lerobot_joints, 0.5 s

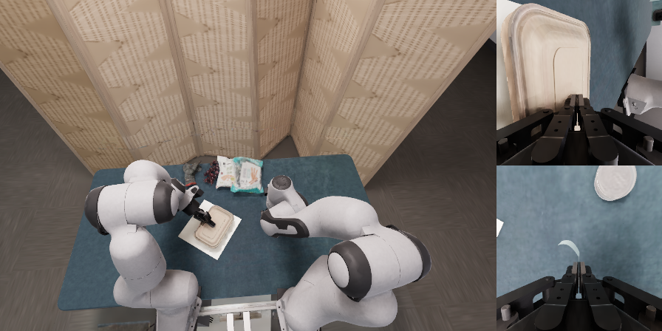R joints 51 -18 -39 -164 -22 147 -16, 333 -149 120, -1 -1 -100, 7 -100 1, 1. L joints 1 12 5 -147 -48 115 25, 319 140 79, -36 -70 -62, -26 -56 78, 1. Camera -128 -32 1223, 57 1 -82, 2 -100 1
{"right_j1.pos": 51.3, "right_j2.pos": -18.4, "right_j3.pos": -39.2, "right_j4.pos": -164.1, "right_j5.pos": -22.2, "right_j6.pos": 147.4, "right_j7.pos": -16.1, "right_grip.pos": 2, "left_j1.pos": 0.6, "left_j2.pos": 12.5, "left_j3.pos": 4.8, "left_j4.pos": -146.6, "left_j5.pos": -47.7, "left_j6.pos": 114.8, "left_j7.pos": 24.5, "left_grip.pos": 2}

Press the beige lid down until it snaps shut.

{"right_j1.pos": 58.0, "right_j2.pos": -13.2, "right_j3.pos": -36.8, "right_j4.pos": -161.5, "right_j5.pos": -15.5, "right_j6.pos": 150.1, "right_j7.pos": -12.3, "right_grip.pos": 0, "left_j1.pos": 1.1, "left_j2.pos": 15.6, "left_j3.pos": 4.7, "left_j4.pos": -144.8, "left_j5.pos": -48.4, "left_j6.pos": 114.8, "left_j7.pos": 27.4, "left_grip.pos": 0}
